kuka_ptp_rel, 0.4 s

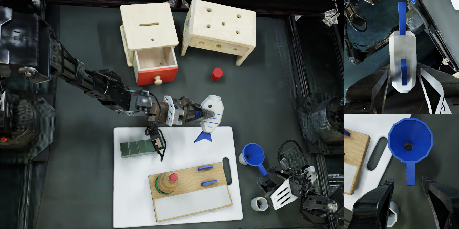R joints 52 8 32 -35 67 134, -160 -204 68, 47 29 -83, 46 -88 -4, 41. L joints 4 14 46 12 -57 119, -4 -30 157, -12 -99 -9, 58 0 -82, 33. Camera -252 200 863, 32 -18 -93, -6 -98 17

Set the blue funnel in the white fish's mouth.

R: PTP_REL {A1 -0.14, A2 0.23, A3 0.14, A4 -0.16, A5 -0.37, A6 0.12}
R: GRIP(40.1)
L: PTP_REL {A1 3.59, A2 2.11, A3 -2.16, A4 5.72, A5 -2.43, A6 12.35}
L: GRIP(20.6)
